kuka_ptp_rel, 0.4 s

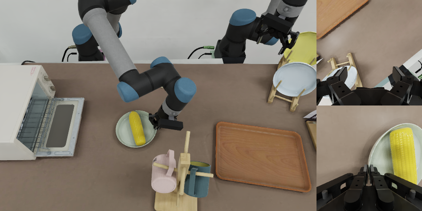R joints -149 -56 73 -97 -106 32, 539 -20 44, 0 -33 -94, 1 -94 33, 4. L joints -205 -117 115 -89 -89 18, 332 418 310, 1 2 -100, -69 -73 -2, 85. Camera 1008 -34 918, -55 2 -83, 1 100 1

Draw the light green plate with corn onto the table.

R: PTP_REL {A1 0.03, A2 0.07, A3 -0.17, A4 0.31, A5 -0.10, A6 0.06}
R: GRIP(28.1)
